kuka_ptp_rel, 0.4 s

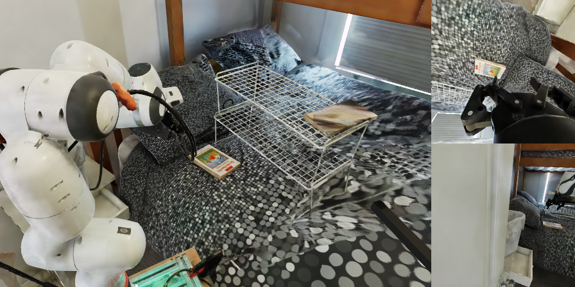R joints -29 -8 -10 -142 -12 157 22, 348 433 236, 28 26 -93, -63 78 3, 88. Camera 67 -483 923, 36 70 -61, 89 -46 0

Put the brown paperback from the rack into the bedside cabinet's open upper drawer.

PTP_REL {A1 -1.13, A2 6.97, A3 -1.92, A4 4.32, A5 1.23, A6 2.76, A7 0.53}
